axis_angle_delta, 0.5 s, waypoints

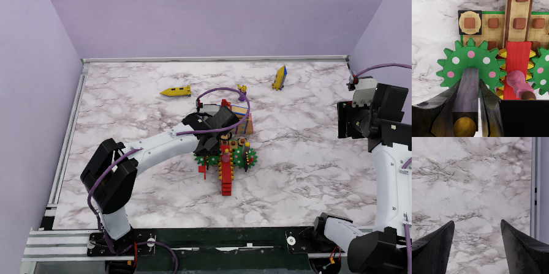R 280 -375 224, 70 -12 -70, 1 -99 17, 56. L 275 39 89, 50 -1 -87, 0 -100 2, 18. Camera -166 52 944, 50 -1 -87, -1 -100 0

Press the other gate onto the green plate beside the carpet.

right position: 0.0 0.0 0.0; rotation: -0.70 -0.70 0.15 0.1; gripper: 5.6
left position: -0.1 0.1 0.2; rotation: -0.63 -0.78 -0.02 0.5; gripper: 0.0
